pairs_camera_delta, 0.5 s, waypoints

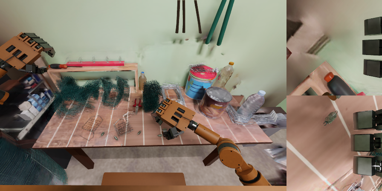R 115 184 662, 5 71 70, -1 70 -71, 41, tips -135 -53 130, -141 -101 129, -117 -128 128, -95 -153 115. L -616 -206 713, -37 20 91, -21 -97 13, 69, tips -132 54 133, -162 132 128, -137 160 128, -110 183 116. Base. Head 0 43. Camera 627, 0 -73 -68

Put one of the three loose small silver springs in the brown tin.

R: position x=+12 y=+12 z=+24 rotation rx=+0.3 ry=-2.7 rz=-3.0 grip=-1 thumb thumb_x=-1 thumb_y=+0 thumb_z=+0 index index_x=+0 index_y=+0 index_z=+0 middle middle_x=-1 middle_y=-1 middle_z=+0 ring ring_x=+0 ring_y=+0 ring_z=+0 | L: rotation rx=+0.1 ry=+0.0 rz=+0.1 grip=-1 index index_x=+0 index_y=+0 index_z=+0 middle middle_x=+0 middle_y=+0 middle_z=+0 ring ring_x=+0 ring_y=+0 ring_z=+0 | base forward=+0 left=+0 turn_left=+0.0
